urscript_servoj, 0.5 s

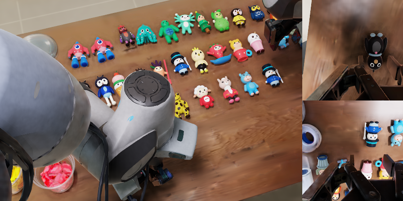R joints -11 2 -4 -145 1 149 -18, 451 -424 107, 2 0 -100, -5 100 0, 54. L joints -32 14 -17 -148 11 161 14, 273 -36 19, 0 1 -100, 96 28 0, 44. Camera -20 44 864, 47 -14 -87, -28 -96 0
servoj([-0.1858, 0.0391, -0.0780, -2.5246, 0.0132, 2.5949, -0.3160]) # right
rq_move(98) # right
servoj([-0.5570, 0.2358, -0.3015, -2.5901, 0.2001, 2.8158, 0.2492]) # left
rq_move(128) # left

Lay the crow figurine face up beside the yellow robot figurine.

servoj([-0.1883, 0.0911, -0.0791, -2.4601, 0.0158, 2.5633, -0.3314]) # right
rq_move(99) # right
servoj([-0.5708, 0.2423, -0.2877, -2.5945, 0.2094, 2.8296, 0.2402]) # left
rq_move(127) # left
